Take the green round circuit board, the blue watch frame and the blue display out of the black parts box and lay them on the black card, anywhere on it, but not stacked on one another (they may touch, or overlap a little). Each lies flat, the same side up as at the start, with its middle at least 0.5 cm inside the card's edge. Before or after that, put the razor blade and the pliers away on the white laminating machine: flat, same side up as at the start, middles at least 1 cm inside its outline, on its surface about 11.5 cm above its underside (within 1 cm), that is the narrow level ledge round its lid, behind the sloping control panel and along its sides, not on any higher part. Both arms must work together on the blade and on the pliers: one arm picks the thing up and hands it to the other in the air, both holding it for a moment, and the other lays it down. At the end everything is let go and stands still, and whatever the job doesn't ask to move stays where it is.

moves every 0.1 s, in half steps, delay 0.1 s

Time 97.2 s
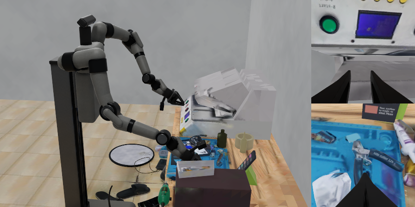C520 R564717614578562501501500400000e450652637 L546681741583556500500500600028e464589785

R492494501
R494484501
R498464502500500500532
R506446501500500498532
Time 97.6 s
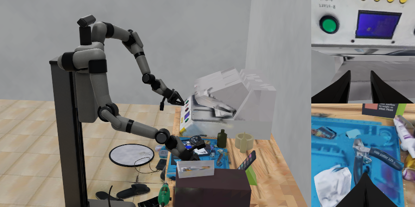C520 R562717613576565501501501400004e448653636 L546681741583556500500500600028e464589785

R514442503499498494524
R522440502499498492506
R522460500497498492500
R520476500497498492500
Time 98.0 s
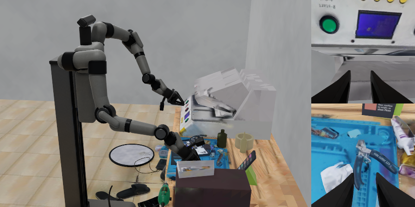C520 R560713614574567502501502400031e445654635 L546681741583556500500500600028e464589785

R520486502497498492500
R524486503497498490500
R524484503497498490500
R525482505499498492500
